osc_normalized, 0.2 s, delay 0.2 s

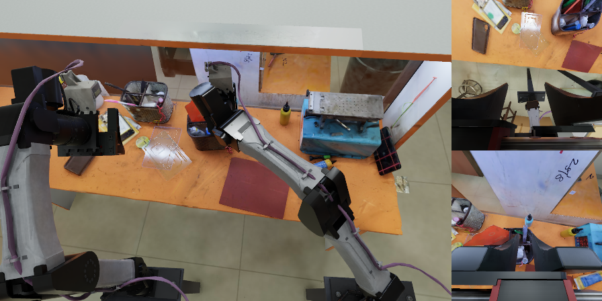R 504 91 191, 91 3 -41, 5 -100 3, 28. L 277 358 308, 46 -1 -89, 2 -100 2, 87. Camera -2 4 854, 45 10 -89, 6 -99 -8

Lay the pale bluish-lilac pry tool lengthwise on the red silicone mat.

[0.018, 0.000, -0.034, 0.000, 0.014, 0.000, 0.35, 0.000, 0.000, 0.000, 0.000, 0.000, 0.000, -1.00]
